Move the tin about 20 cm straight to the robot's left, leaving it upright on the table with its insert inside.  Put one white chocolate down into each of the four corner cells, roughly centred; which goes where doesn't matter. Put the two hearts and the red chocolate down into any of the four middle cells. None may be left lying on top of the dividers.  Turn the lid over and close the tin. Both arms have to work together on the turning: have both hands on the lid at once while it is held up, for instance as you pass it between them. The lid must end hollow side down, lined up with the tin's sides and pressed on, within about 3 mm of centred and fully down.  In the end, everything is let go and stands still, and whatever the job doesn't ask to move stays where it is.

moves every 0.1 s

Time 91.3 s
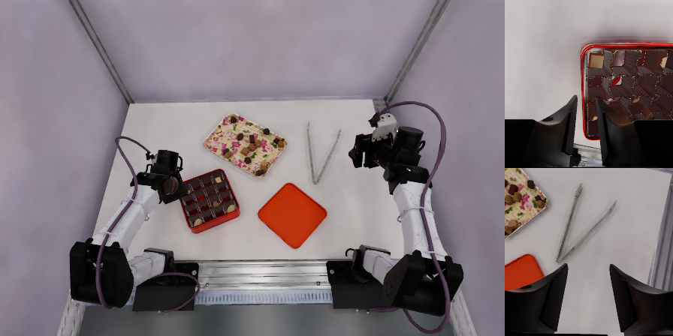C560 R581684379476551582596502527061 L433716355488589544592493539028

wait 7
L500507498497500500500
L500513498494500501500
L500519498492500501500
L500521498491500501500
L500518499493500501500
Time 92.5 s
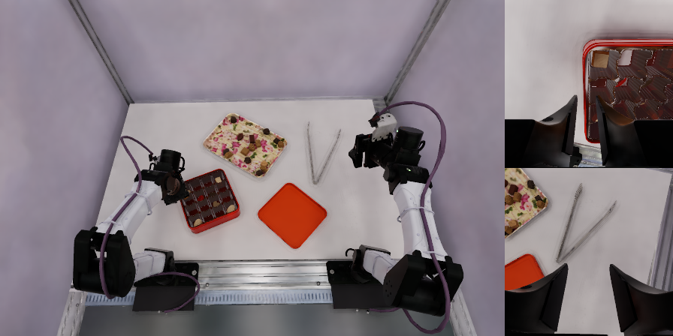C560 R581684379476551582596502527061 L433720354487592537592497539028

L500513500496500501500
L500511501496500501500
L500512500496500501500
L500513499495500501500
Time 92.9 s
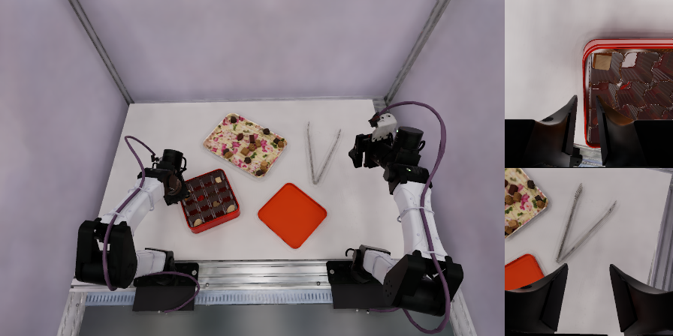C560 R581684379476551582596502527061 L433723355487593533592499539028

L500513499495500501500
L500509500497500501500
L500506500
L499503500
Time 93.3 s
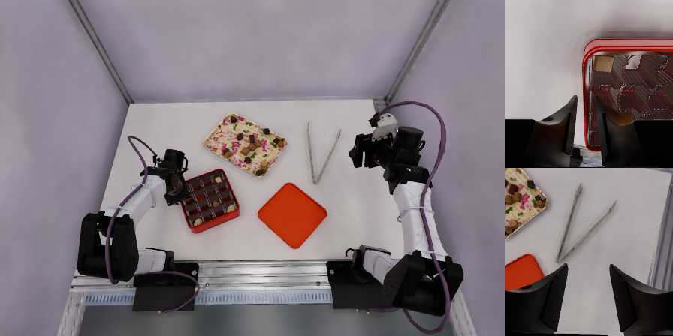C560 R581684379476551582596502527061 L433725355486594531592500539028

L500503500
L500503499
L500503499
L500503498
